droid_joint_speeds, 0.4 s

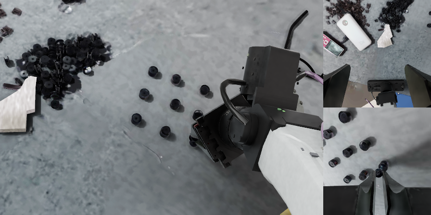R joints 9 87 45 -23 0 48, 307 -106 38, 44 6 -90, -56 -76 -33, 11. L joints 10 86 110 -86 6 10, 282 221 304, 47 -1 -88, -3 -100 0, 87. Camera -1 19 677, 46 -7 -89, 25 -94 21

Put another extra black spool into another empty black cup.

[-0.02, 0.07, 0.01, 0.01, 0.01, 0.01, 0.95, 0.00, 0.00, 0.00, 0.00, 0.00, 0.00, 0.00]
